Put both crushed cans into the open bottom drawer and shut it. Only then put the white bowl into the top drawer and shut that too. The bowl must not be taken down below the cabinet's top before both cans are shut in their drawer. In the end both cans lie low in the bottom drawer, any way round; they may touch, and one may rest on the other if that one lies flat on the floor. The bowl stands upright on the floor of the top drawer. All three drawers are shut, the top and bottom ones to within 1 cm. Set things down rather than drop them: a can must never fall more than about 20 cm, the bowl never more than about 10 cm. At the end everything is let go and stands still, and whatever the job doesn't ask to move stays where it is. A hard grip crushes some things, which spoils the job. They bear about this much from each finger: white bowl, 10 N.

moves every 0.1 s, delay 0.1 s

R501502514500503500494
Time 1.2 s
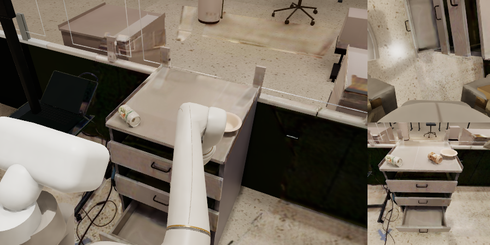C539 R507685421488594531444519420163e476649322

R501504528501506501494
R501506543501507502488
R502507550501509502491
R501509558501510502485
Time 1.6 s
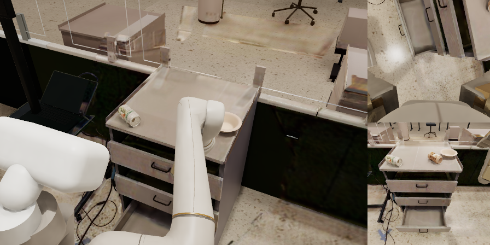C539 R507687434490594533435519427152e480650330

R501509562501511502488
R501510565501511502483
R501511565501511502488
R501511565501511502484
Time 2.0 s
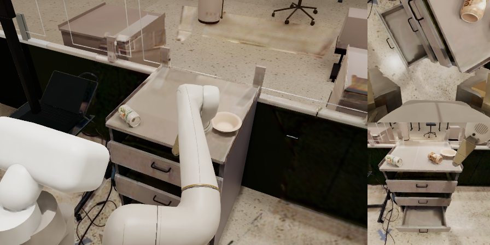C539 R509690459494593537422519440131e486654351

R501511564501511502489
R501511564501511502484e494512563
R501511564501511502488e489515566
R500512564501511502485
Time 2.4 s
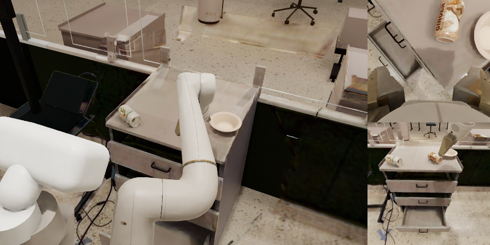C539 R510693485498592540412517456111e487660375

R500515562500511502489
R500521551500508501490
R499526542500505501494
R501525527500504501500
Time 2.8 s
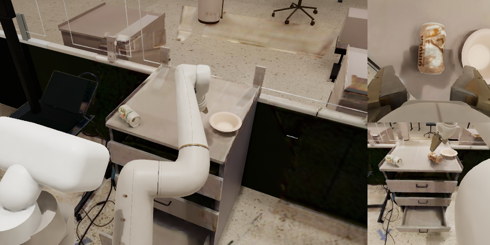C539 R510699508501591541406515469095e484669398

R500524518e493507516
R500513508e493500507
R501505502
hold
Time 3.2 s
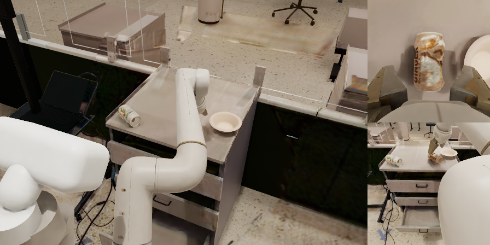C539 R511706514502591541405515471094e482672404

hold
hold
R500510505
R501520509
R502527510
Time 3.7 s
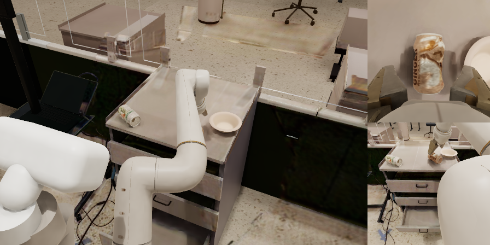C539 R511708516502591541405515471094e482673405

R503528510
R504525508
R503522507
R503517505
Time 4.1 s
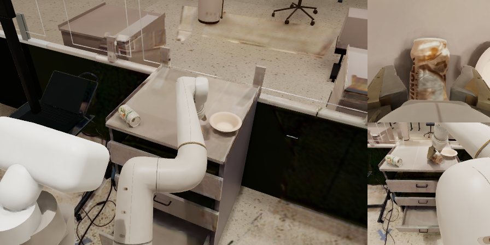C539 R511718520501591541406515471094e483675407

R503513504
R503507501499501500492
R502502500500501500492e497498501
R502499500500501500484e497497500
